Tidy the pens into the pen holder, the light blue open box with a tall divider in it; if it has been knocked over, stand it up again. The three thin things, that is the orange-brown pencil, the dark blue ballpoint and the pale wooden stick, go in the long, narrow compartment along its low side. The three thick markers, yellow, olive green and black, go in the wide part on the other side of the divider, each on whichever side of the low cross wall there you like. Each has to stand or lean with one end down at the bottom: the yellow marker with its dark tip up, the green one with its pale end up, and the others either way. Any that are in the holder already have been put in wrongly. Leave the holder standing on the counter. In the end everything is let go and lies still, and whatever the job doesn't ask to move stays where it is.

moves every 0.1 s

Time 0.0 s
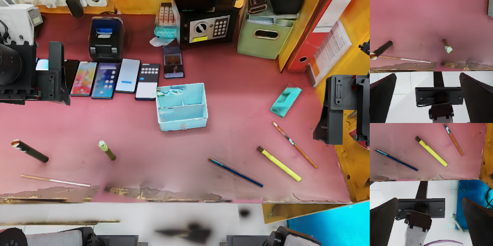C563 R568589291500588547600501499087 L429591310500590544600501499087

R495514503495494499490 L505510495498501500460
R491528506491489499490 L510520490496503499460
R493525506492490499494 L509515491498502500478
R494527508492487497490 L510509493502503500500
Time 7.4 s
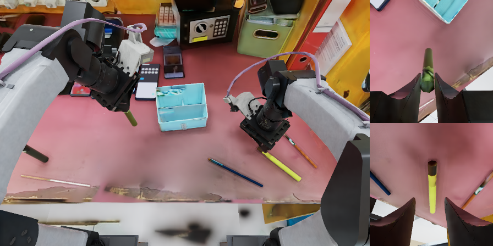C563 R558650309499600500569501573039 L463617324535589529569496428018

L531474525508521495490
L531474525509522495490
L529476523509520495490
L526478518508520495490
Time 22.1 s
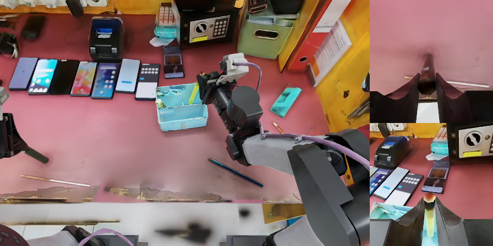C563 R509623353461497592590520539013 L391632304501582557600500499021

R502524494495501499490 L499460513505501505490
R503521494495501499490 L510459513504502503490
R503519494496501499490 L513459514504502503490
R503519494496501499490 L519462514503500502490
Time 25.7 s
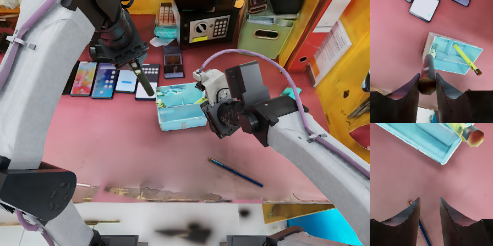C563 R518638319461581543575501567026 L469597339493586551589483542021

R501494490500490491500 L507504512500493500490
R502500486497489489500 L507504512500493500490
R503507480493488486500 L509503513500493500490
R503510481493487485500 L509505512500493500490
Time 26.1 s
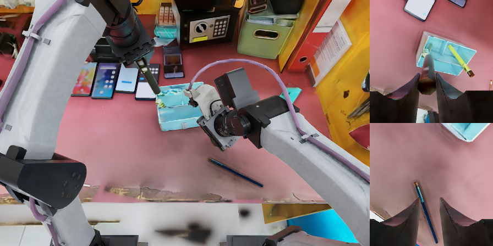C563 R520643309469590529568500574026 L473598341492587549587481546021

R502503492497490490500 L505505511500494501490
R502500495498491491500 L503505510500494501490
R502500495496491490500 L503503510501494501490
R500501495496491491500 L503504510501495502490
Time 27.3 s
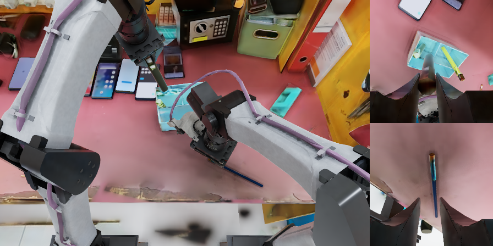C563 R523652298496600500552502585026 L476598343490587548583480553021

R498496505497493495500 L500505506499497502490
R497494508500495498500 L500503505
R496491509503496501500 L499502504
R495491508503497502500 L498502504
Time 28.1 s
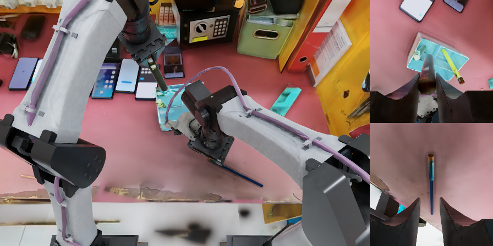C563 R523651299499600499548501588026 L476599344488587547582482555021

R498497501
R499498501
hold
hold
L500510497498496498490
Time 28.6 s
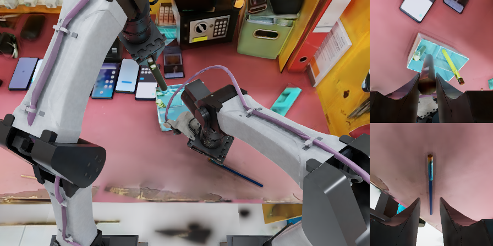C563 R523651300499600499547501588026 L476600345488587547582482555021

L501520494496492495490
L502523495497490493490
L502512496501490491490
L501502496504492491490
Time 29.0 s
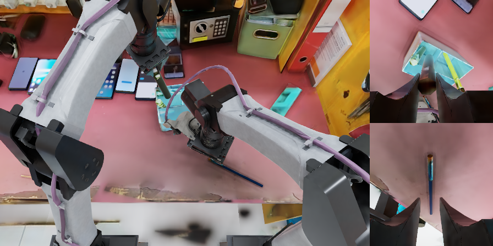C563 R523651300499600499547501588026 L478611346486590542576482563021

L499500494504494493490
L498506493502497495490
L497513493501498496490
R503513495498500499500 L497517493500499497490
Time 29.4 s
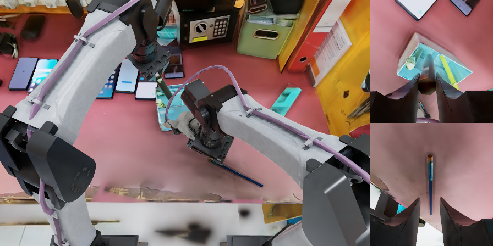C563 R523651300499600499547501588025 L478616346487589544573479565021

R506527490496500497500 L496517492
R508533486494500496500 L496511493
R508537486494501496500 L496513494
R504538492497501498500 L497516496501500497490
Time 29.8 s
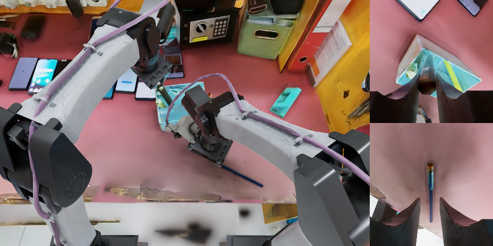C563 R523657300499600501547500588025 L478625346487589543573479565021

R503534494498501498500 L497519496501500497490
R504529491496501497500 L497520496501500497490
R505522491496501497500 L498514496502500497490
R504518491496501498500 L498508497502500497490
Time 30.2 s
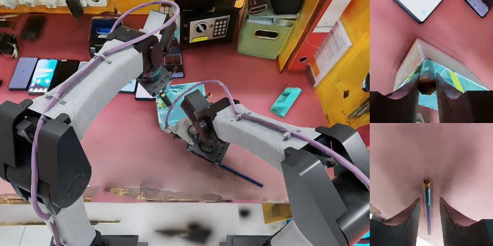C563 R522661301497600502547499588025 L479634347487589544573479565021

R505515490496501498500 L498498499503500497490
R506515489496501497500 L498493499504500496490
R506515488495501497500 L498492498503500497490
R506515488495501497500 L497492496502500497490
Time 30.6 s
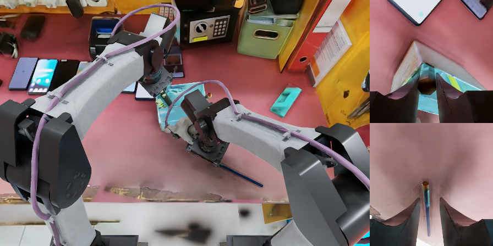C563 R521662301497600503547499588025 L479635348488588545573477565021

R506515488495501497474 L497491496502500497514
R505512490496500497474 L497491496502500497512
R502506494498500499490 L497491495502500497510
R502506494498500499494 L496491495
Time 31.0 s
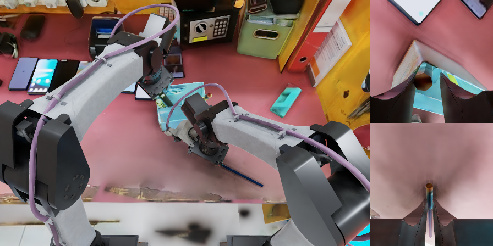C563 R522664300499600501547500588007 L479635347489588546573476564032

R502506494498500499494 L497492497
R502506494498500499494 L497495499
R502506494 L498499499
R502506494 L499502499
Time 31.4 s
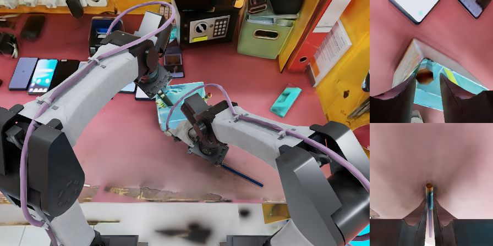C563 R522664300499600501547499588007 L479633347491588547572473564032

R502506494 L495487503501500500500
R502506494 L490473506503499499500
R502506494 L489465508505499499500
R499493498500501501494 L484449504504501499500
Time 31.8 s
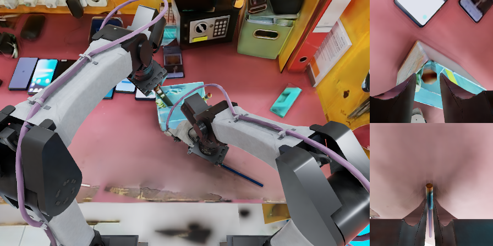C563 R522664300499600501547499588007 L475628346490588545570474566032

R497479502501501502494 L479441495500503501500
R498468500504502505494 L483452497500511503500
R496457503509504509494 L492468502501519504500
R488450512516506514494 L497486498498525507500
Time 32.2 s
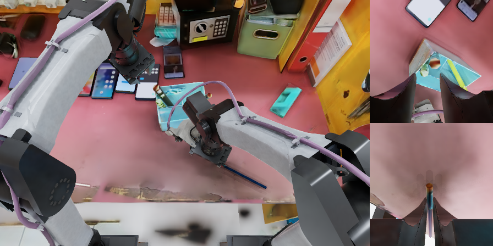C563 R523657299497600503548498587007 L469615345491589545576477561032

R485451514517507516494 L497495494495528508500
R483455516516508516494 L494499492495529508500
R480457518516508516494 L492501491495529508500
R476455521516508516494 L490503487494529509500
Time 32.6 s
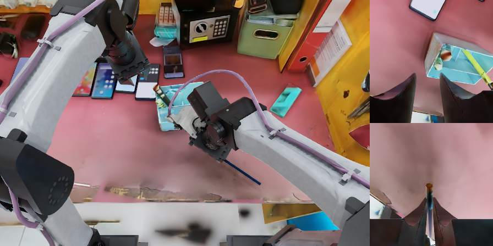C563 R519647302485597519555492583007 L467615342496591541590485540032

R474452524516508516494 L489505482494529509500
R470449526516507517494 L487508478494530509500
R470448526516507517494 L486509476494530509500
R470449525516507516494 L484509476494530509500
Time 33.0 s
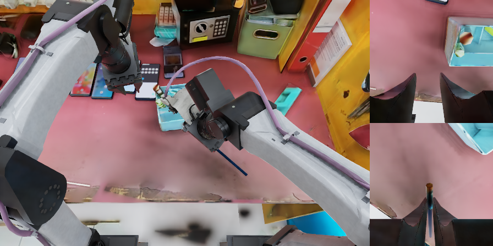C563 R512637309475591533562489578007 L462618335499594535599495516032

R471449524516507515494 L484511475494530508500
R472450524515507515494 L483513474495530508500
R475450524515507514494 L483513474495530508500
R477451524515508513494 L483514473495530508500
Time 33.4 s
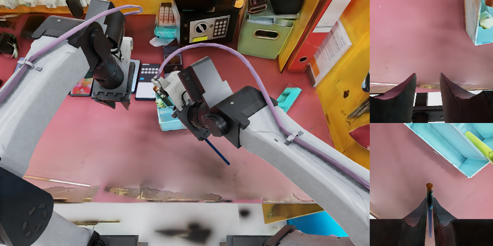C563 R503629315466583544567489573007 L456622325500596529599503489032

R479453523515508512494 L482515473495530508500
R481455522514507512494 L481516473494530508500
R482458521513507511494 L481516473494530507500
R484460520513507510494 L481517473495530507500
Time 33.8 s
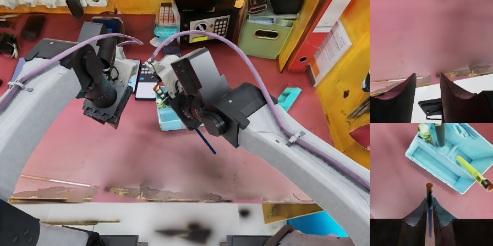C563 R497621321460574554572488569007 L450628315500598522592508463032

R484462519512507510494 L481518473495530507500
R486465518511507509494 L481518473495530507500
R487466518511507509494 L481518474494530507500
R488469517510506508494 L481518474494530507500
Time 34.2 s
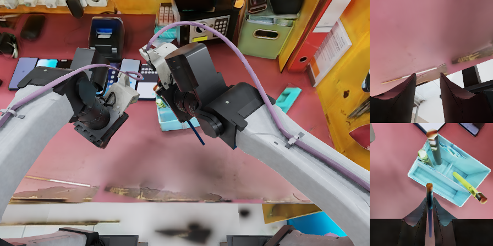C563 R493616324458566562575488565007 L444633305499599517581511442032

R489471516509506507494 L481518475494530508500
R490472515509505507494 L482518476494530508500
R491472514509505507494 L481517477494529508500
R492472513509505507494 L481516479494529508500
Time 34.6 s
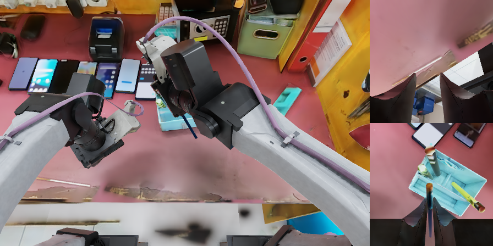C563 R489612327456560567578488562007 L439639295497599511561511422032

R493474511508505506494 L482515481494528508500
R496478509506504505494 L487510489495522507500
R497480508505504504494 L489509491496520507500
R497480509505503504494 L490508492496518506500
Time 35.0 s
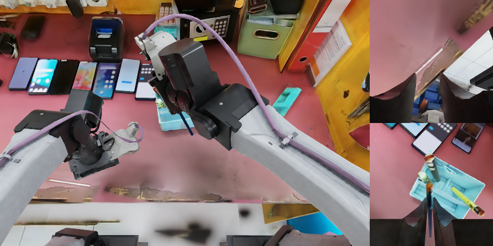C563 R488610329456556570580489559007 L434644289493599508540510409032

R497479509506503504494 L490508490496517506500
R496479508506503504494 L492506494496515505500
R497479507505503503494 L492506495496513505500
R498481506505503503494 L493506496496512504500
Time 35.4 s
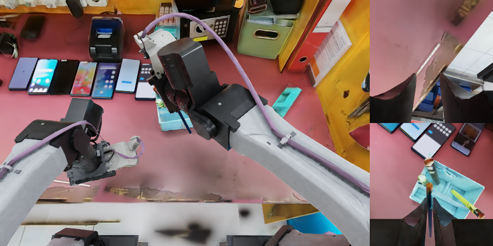C563 R487610330456555571580489558007 L432646286490599506527509404032

R498480507505503503494 L493506495496512504500
R498479507505503504494 L494505495497512504500
R497479507505503504494 L494505495497513504500
R497479506505502504494 L495504497497510504500
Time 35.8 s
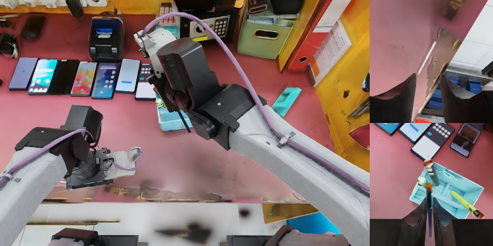C563 R487609330456554572581489558007 L431647284488599505517507402032

R498481506504502503494 L496503499497507503500
R498481506504502503494 L498502501498504502500
R498481506504502503494 L499501501498503501500
R498481505504502503494 L499501500498502501500
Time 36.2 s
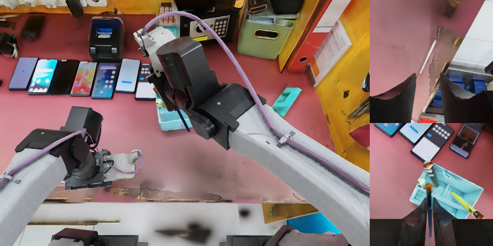C563 R487608331456553573581489557007 L430647284488599505514507401032

R499483504504502502494 L499501500498502501500
R500488503503501502494
R500493501
R501495500
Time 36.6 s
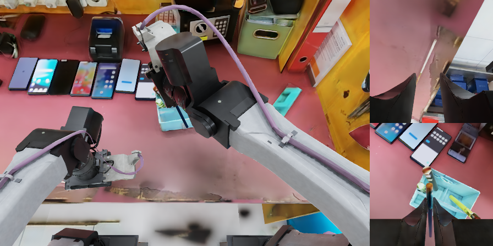C563 R486605332456550574582489556007 L430648284487599505513506401032

R501496500
R501496500
R501496500
R501496500
R501497500
R501497500
R501497500
R501497500
R501498500
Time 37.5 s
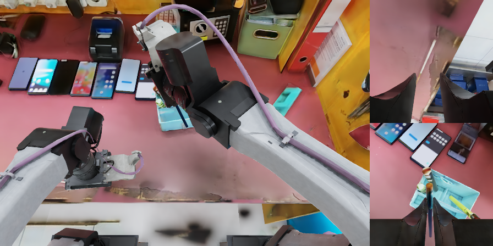C563 R486605332456550575582489556007 L430648284487599504513506401032

hold
hold
hold
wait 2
R497504499502501502494 L498508496498505502500
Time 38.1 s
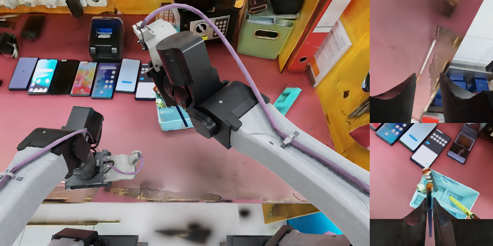C563 R486604332455548575582489556007 L430648284487599504512506401032

R494508499505503504494 L496517490495509503500
R491510503508506507494 L494529485493514505500
R489517505508509507494 L492535482491518506500
R493523506507510506494 L494532487492518505500
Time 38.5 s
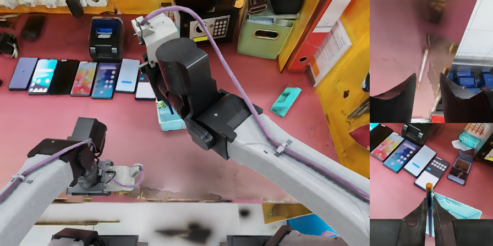C563 R481597335453527584586493550007 L428656281483599501501501400032

R498530505505510505494 L496528493494518505500
R502541503501508501494 L498523497497514504500
R502546501498506498494 L498521496497510503500
R501554499495504496494 L499517496497506502500
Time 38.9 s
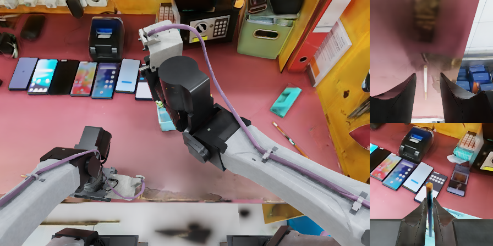C563 R480597337457514589590497544007 L427662282480598502489500401032

R500561497493502494494 L500515496498504501500
R500570495492502493494 L500510496499503501500
R499574494492501492494 L501508496
R499574493492501492494 L502509494
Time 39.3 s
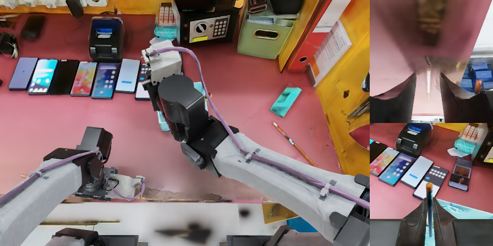C563 R480609337458515590590497543007 L426663283478597503488501401032

R500571493493501493494 L502509494498502499500
R501560493494500494494 L503509493498502498500
R501552493495500495494 L503509493498502498500
R501539494496501496494 L503509493498502498500
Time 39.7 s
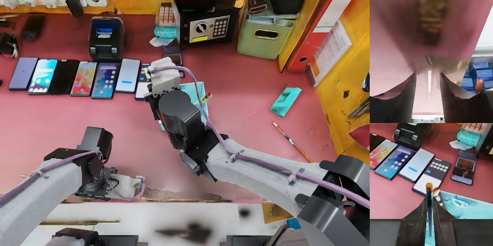C563 R479617337458514590591497542007 L426663283477597504487501401032

R501533494495501496494 L503509492498501498500
R502531494495500495494 L504509492497501497468
R503531494495500495494 L504509491497501497468
R503532494495500495494 L505508493498501496486
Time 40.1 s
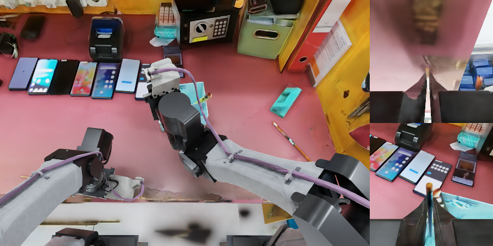C563 R479617337458513590591498542007 L425663283475597504487500401003

R503533494494500494494 L506508494498501496500
R503533494494500494494 L506509494498501496500
R502527495495500495494 L506508494498501496500
R501517496497500497494 L506509494498501496498
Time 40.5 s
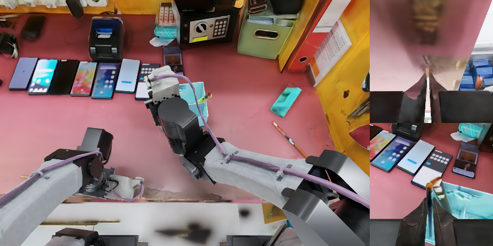C563 R479624336459518589590496542007 L425663283475597504487500401003

R501507498 L506509494498501496497
R501503499499501499514 L506509494498501496497
R500502500499501499512 L506509494498501496497
R500500500500500500510 L506509494498501496498
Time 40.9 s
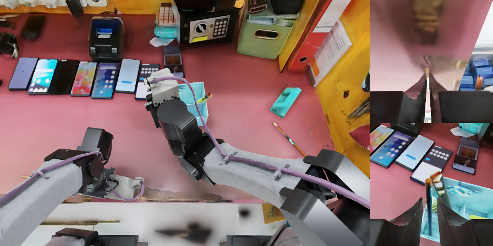C563 R480626335460520589591495542018 L425663283475597504487500401003

R499498501 L506509494498501496497
R499498501 L506509494498501496497
R500498501 L507509494498501496497
L507495500501501495497
L508481506504501495497
L508481508505501495497
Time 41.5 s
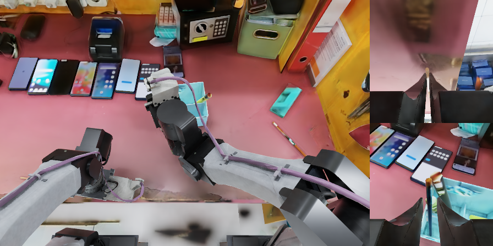C563 R479626335460519589591496542018 L426662282477597503487500401003

R494475504502500502500 L505469513509497493497
R488451508504500505500 L502460508509492490497
R482425511506500507500 L504452508511489486497
R485429509508500508500 L505465510510492489497
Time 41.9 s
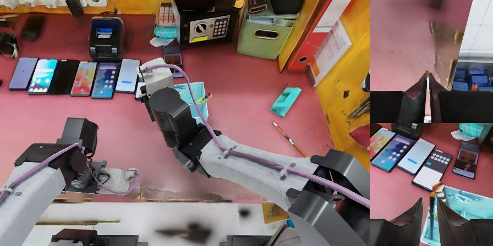C563 R476619338459521589590495542018 L426650283485598508494508400003

R486422507507500508500 L509467508509492487497
R507445504502501503500 L511467503507491486498
R524457503501502502500 L513461506510489485497
R537467501500503501500 L515461507511489485497
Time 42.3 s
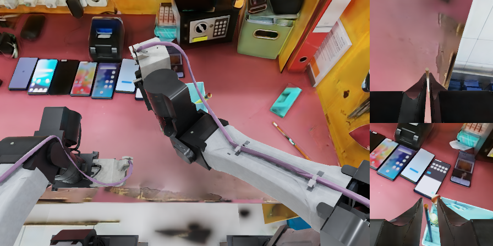C563 R478609338461523589591495542018 L428640284495599513503513401003

R542474504497501500500 L519461504509487483498
R541482503493499498500 L522459501508486481497
R531485502493497498500 L521463502508487483497
R528484501493496499500 L522462504509487483497
